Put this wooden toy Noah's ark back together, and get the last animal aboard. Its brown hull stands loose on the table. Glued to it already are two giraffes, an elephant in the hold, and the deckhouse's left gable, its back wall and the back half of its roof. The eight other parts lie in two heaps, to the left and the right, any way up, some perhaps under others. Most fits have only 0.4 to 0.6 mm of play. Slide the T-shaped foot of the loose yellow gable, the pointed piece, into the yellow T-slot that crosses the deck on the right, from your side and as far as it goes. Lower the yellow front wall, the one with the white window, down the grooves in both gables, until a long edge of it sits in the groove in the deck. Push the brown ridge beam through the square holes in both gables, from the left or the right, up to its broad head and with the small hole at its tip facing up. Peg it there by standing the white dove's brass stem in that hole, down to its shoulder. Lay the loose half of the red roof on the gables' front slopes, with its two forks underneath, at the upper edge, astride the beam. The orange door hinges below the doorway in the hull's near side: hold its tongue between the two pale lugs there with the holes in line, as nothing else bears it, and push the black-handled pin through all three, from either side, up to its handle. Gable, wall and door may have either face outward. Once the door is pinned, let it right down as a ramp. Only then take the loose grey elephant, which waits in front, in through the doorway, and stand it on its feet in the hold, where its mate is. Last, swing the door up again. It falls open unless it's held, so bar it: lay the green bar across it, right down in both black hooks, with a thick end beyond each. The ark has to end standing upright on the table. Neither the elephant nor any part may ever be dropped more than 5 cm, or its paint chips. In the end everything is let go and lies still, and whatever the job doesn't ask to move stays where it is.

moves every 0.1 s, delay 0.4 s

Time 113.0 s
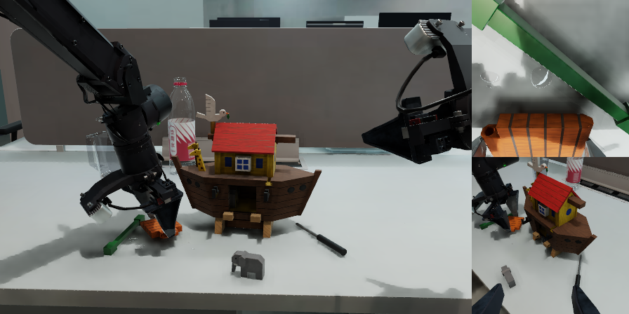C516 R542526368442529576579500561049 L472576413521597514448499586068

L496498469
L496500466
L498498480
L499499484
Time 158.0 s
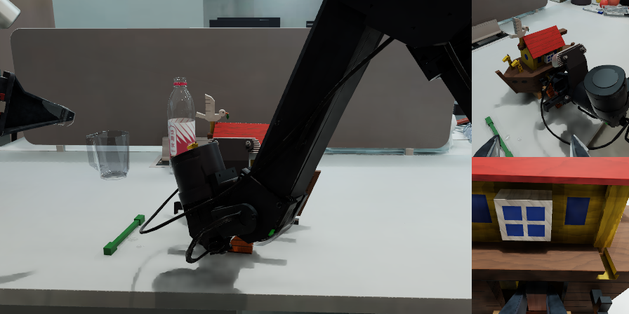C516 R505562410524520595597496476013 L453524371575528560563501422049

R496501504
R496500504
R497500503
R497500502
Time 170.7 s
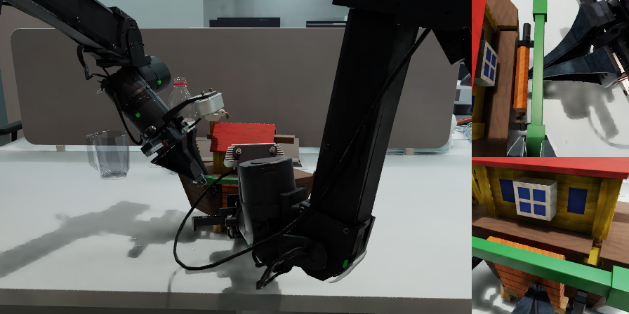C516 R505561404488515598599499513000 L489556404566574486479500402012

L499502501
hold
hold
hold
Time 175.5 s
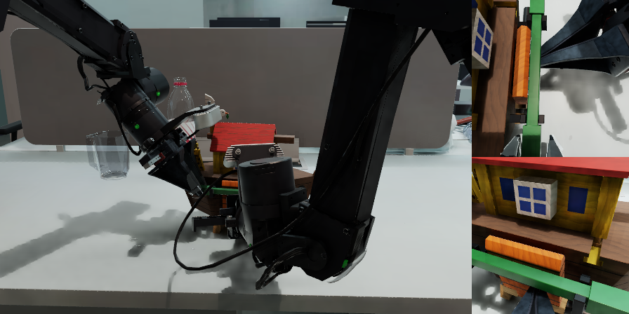C516 R505562404488515598599499512000 L487561405564575486479499402018

R516481473499494501513 L481473483502488492510
R524471471498489501519 L480469476505479486514
R529467469496484499513 L480468472507472482510
R533464470495480498519 L482467472508468480514
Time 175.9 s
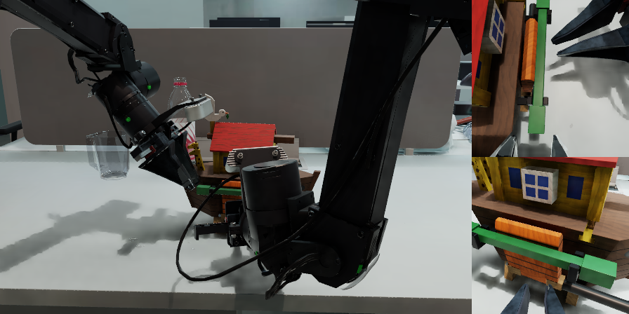C516 R507561398487517598599497514014 L483558406565575488482500402026

R535467470494479496514 L483468474508466479509
R533471469494479495519 L483470474507467479514
R531476468493479495513 L481470474507468479510
R527483471493482495507 L481474478506472483505
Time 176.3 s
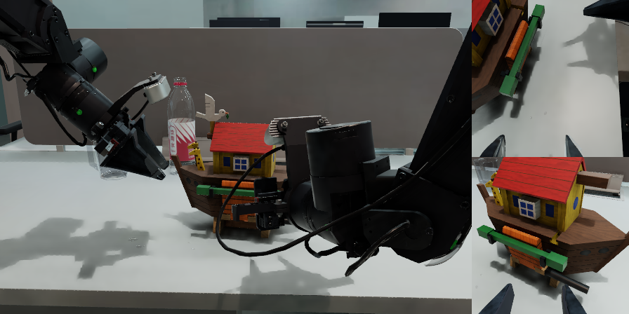C516 R515550388475518595597499526034 L475550396574567507505505400042

R522485474493485495500 L482476481504476486500
R516487479495489497500 L485482484502482490500
R512489483496491498500 L487487486501487493500
R508493488497494499500 L490493490500491496500
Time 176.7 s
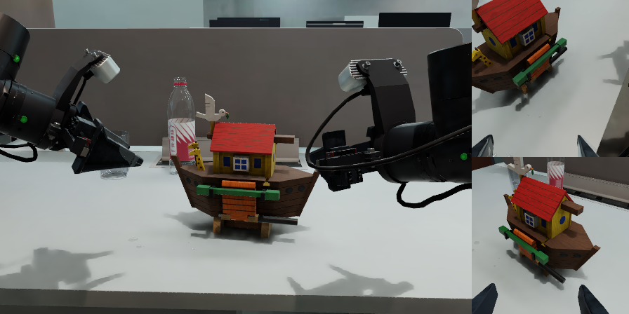C516 R530534378455522586588499547059 L469540383577545544547507412059

R504494491499495499500 L493496493499494497500
R501497495500497500500 L496498497499496498500
R498497497 L498499500
R498497499 L498500502
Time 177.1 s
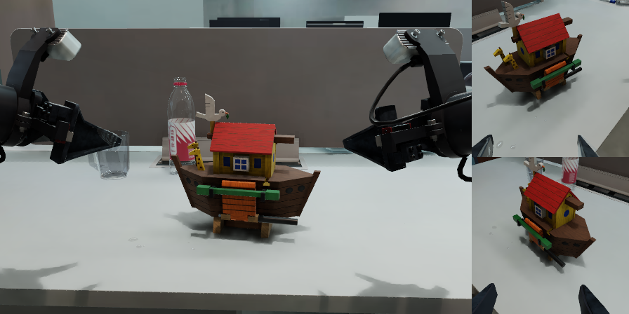C516 R538528370445528579582499557059 L463532375570532564567503426059

R499498499 L498500502
R499498499
R498498499
R499498499
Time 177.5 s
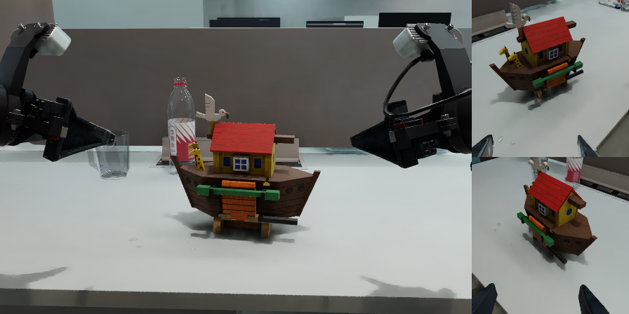C516 R540527369443530577580499560059 L462531373568530567570501429059

hold
hold
hold
hold
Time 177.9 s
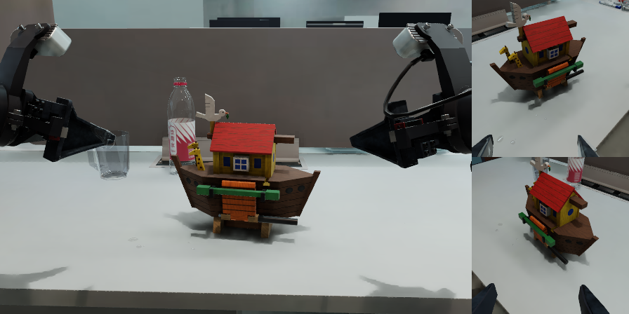C516 R539527368443529576580499560059 L462531373568531567570500429059

hold
hold
hold
hold
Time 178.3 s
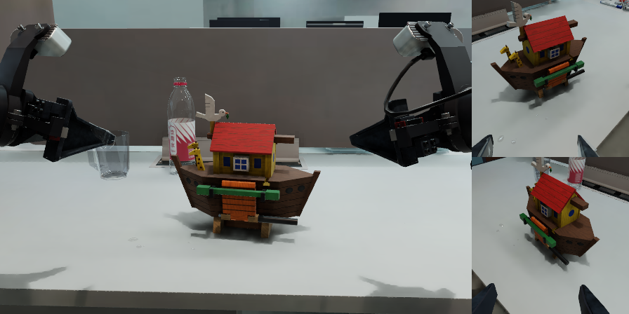C516 R539526368442529576580499561059 L461531374567531567571500429059

hold
hold
hold
hold
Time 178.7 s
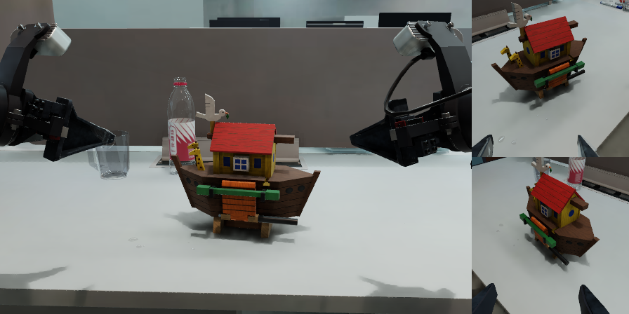C516 R539526368442529576580499561059 L461531374567531567571501429059

hold
hold
hold
hold
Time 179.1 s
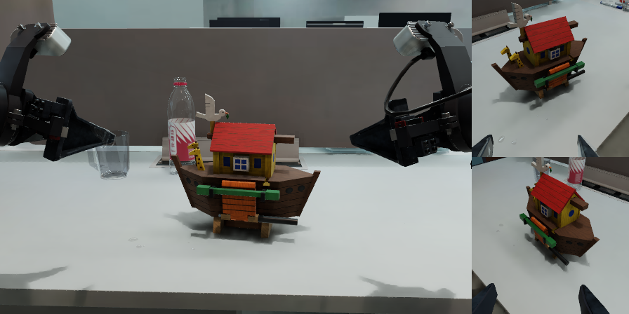C516 R539526368442529576580499561059 L461531374567530568571501429059

done
